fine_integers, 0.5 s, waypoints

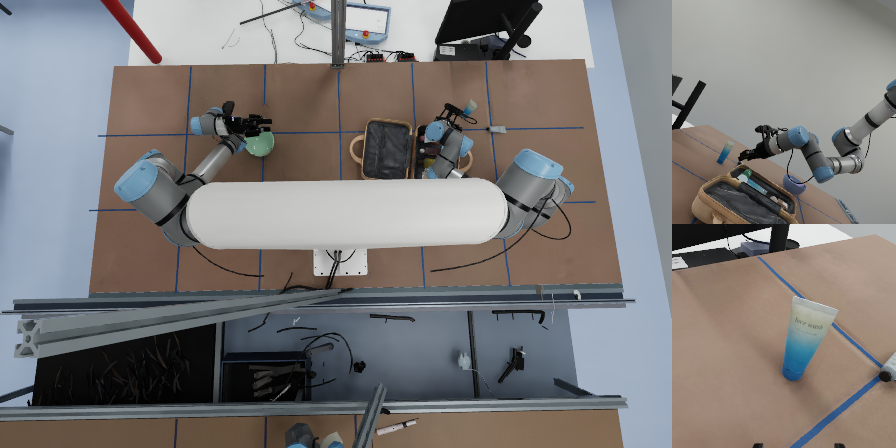R 577 -561 109, 43 -56 -71, -63 -75 21, 50. L 499 298 296, -1 -100 0, -87 1 50, 57. Camera -175 29 1620, 18 0 -98, -3 -100 0
57683,-56062,10935,24429,-7764,8663,4965,49898,29836,29650,14056,-8226,8097,5663

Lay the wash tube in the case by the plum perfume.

58190,-56689,10473,22862,-11324,10626,5006,49898,29830,29650,14075,-8231,8088,5659
